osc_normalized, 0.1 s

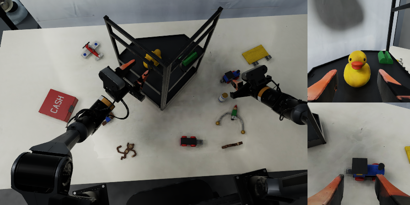R 398 -296 88, 70 26 -66, 35 -94 0, 46. L 410 84 220, 70 -72 0, -72 -70 1, 55. Camera 73 59 874, 31 -2 -95, -8 -100 -1

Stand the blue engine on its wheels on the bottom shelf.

[0.041, 0.012, -0.036, 0.000, 0.000, 0.000, 0.09, -0.003, 0.001, -0.004, -0.001, 0.000, -0.007, -0.11]
